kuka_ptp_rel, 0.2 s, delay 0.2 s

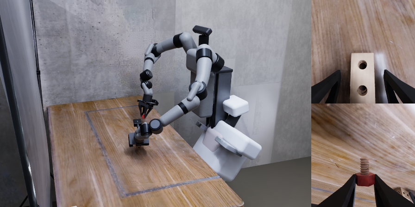R joints -58 48 -78 -117 -84 -42 -41, 358 -41 84, 29 17 -94, -57 82 -3, 24. L joints -39 39 -45 -55 10 -26 -74, 468 207 26, -12 -67 -74, -99 17 0, 59. Camera 892 1711 831, -31 -89 -34, -94 33 0

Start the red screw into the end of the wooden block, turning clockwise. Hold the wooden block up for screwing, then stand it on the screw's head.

R: GRIP(0.0)
L: PTP_REL {A1 -0.03, A2 -0.07, A3 0.07, A4 0.12, A5 -0.04, A6 0.00, A7 -0.06}
L: GRIP(60.0)
